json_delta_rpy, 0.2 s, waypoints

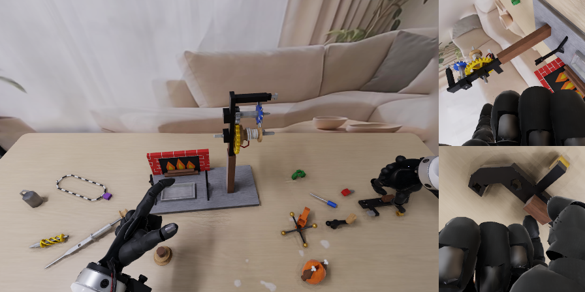R 520 -505 34, -27 0 -96, -96 -8 27, 24, tips -10 -135 200, 8 -165 201, -4 -123 119, -5 -129 104, 21 -117 97. L 380 73 193, 26 -95 17, 95 23 -20, 94, tips -69 97 197, -43 217 202, -4 127 108, 4 136 94, 15 128 80. Camera 161 -10 622, 70 1 -72, 0 -100 -1

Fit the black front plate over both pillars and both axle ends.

{"right": {"position": {"x": -3.2, "y": -0.2, "z": -7.3}, "rotation": {"roll": -0.1, "pitch": 0.3, "yaw": 0.0}, "grip": 0.30, "thumb": {"thumb_x": 0.1, "thumb_y": -0.1, "thumb_z": 0.0}, "index": {"index_x": 0.2, "index_y": 0.3, "index_z": -0.2}, "ring": {"ring_x": -0.1, "ring_y": -0.1, "ring_z": 0.0}, "little": {"little_x": 0.0, "little_y": 0.0, "little_z": -0.1}}}
